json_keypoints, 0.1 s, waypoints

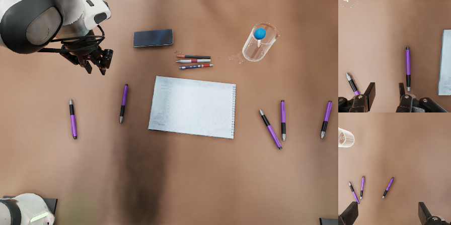R 537 -491 450, -7 1 -100, 8 -100 -2, 88. L 432 324 184, -3 0 -100, -5 -100 1, 38. Camera 111 90 748, 33 2 -94, 6 -100 0
{"right": {"points": [545.8, -492.3, 569.5, 532.3, -437.3, 450.7, 541.5, -544.9, 449.0]}, "left": {"points": [435.2, 324.7, 304.0, 430.2, 295.0, 184.3, 433.3, 353.3, 183.9]}}

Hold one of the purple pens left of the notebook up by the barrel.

{"left": {"points": [419.3, 305.5, 263.6, 415.1, 275.9, 143.8, 418.3, 333.7, 143.4]}}
